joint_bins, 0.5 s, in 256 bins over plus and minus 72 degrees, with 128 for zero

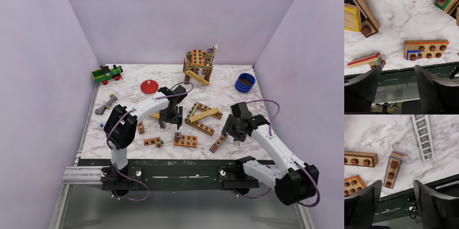R joints 16 57 42 -56 9 42, 179 -259 103, 34 -8 -94, -45 -89 -9, 66. L joints -44 107 86 -64 2 -38, 231 50 100, 4 -9 -100, -9 -99 9, 68. Camera -161 69 939, 48 -3 -87, -1 -100 2

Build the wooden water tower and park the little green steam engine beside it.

127 127 128 128 127 127 194 120 138 137 126 127 125 198
